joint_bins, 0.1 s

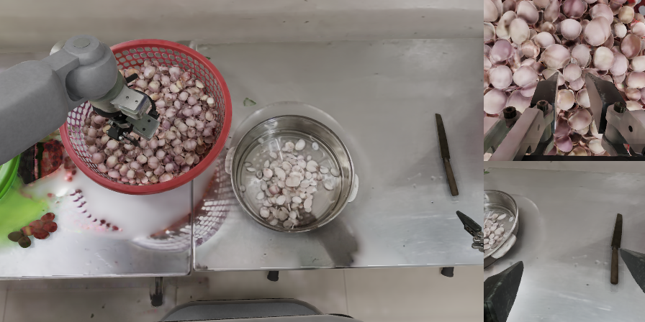R joints -109 65 86 113 22 -25 -60, 294 -456 211, 75 31 -59, 37 -93 -3, 88. L joints -20 -46 73 -84 -5 6 68, 482 221 106, -5 -10 -99, -88 48 0, 25. Camera 114 1 1040, 32 -1 -95, -2 -100 0

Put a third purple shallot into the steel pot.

128 128 128 128 128 128 128 255 129 127 128 129 128 128 127 69
